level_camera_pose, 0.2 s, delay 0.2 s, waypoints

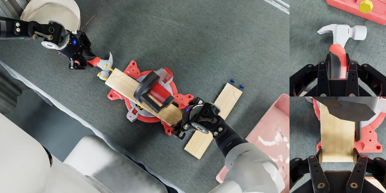R 113 1038 237, -27 95 17, 53 0 85, 61. L -194 1072 462, 42 91 -4, -18 4 -98, 37. Camera 1102, 0 96 29, 100 0 0
R528759309473595517553500585061 L451768366542591496482504402037

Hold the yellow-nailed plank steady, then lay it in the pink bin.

R528759309473595517553500585020 L452769366543590494484501401000
